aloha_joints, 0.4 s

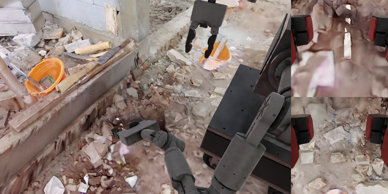R joints -13 58 45 -76 80 115 -55, 438 -273 373, -1 24 -97, 100 7 0, 106. L joints -94 -58 144 -94 13 31 -48, 608 277 98, 66 -32 -68, -47 -88 -4, 106. Camera 135 823 1058, 37 -61 -70, -84 -54 2
[-1.637, -1.010, 2.513, -1.636, 0.222, 0.537, -0.839, 1.00, -0.226, 1.012, 0.777, -1.323, 1.403, 2.009, -0.963, 1.00]

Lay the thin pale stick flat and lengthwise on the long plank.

[-1.627, -0.974, 2.590, -1.637, 0.295, 0.541, -0.951, 1.00, -0.230, 1.003, 0.778, -1.326, 1.407, 2.009, -0.965, 1.00]
